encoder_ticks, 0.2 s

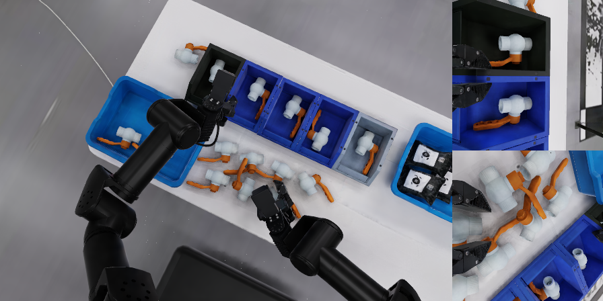R joints -46 -23 82 -101 -61 49 -38, 404 80 31, 52 35 -78, 77 -59 24, 50. L joints -32 35 -24 -82 65 57 29, 587 308 67, 57 1 -82, 2 -100 0, 23. Camera 210 125 1410, 17 8 -98, 45 -89 0
1522,1790,2980,904,1356,2604,1616,50,1688,2450,1773,1120,2785,2699,2379,23

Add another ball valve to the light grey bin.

1522,1794,2980,912,1356,2605,1620,8,1690,2450,1772,1119,2786,2699,2379,0
